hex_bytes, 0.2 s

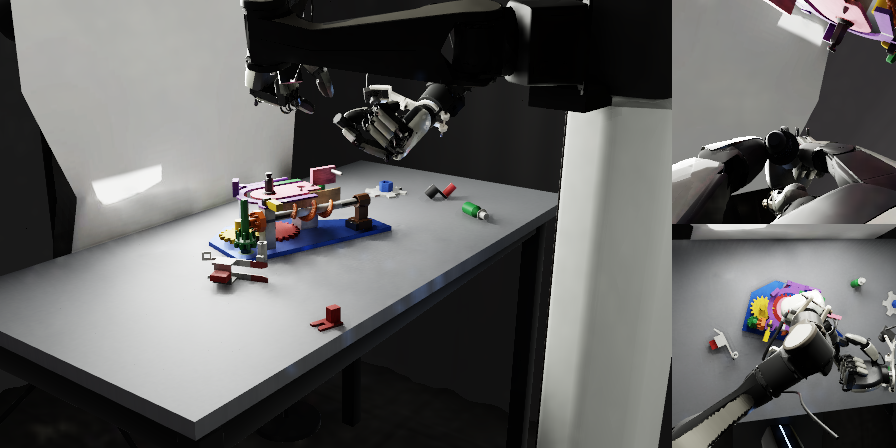R 25 278 1452, -100 -4 3, -5 39 -92, 21, tips -13 -95 79, -12 -48 84, -23 -74 14, -41 -74 7, -58 -73 -5. L -32 223 1416, 75 60 28, -66 66 34, 30, tips 12 -100 78, 13 -44 78, 18 -72 14, 35 -73 4, 53 -71 -3. Camera 492, 0 31 95, 100 0 0

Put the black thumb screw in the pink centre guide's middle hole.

7E281C7EB7FA7E97F0FFF8008008008008008008008008008008008008008008007DE7F38188008008009C5800800800800800800800800800800800800800800800
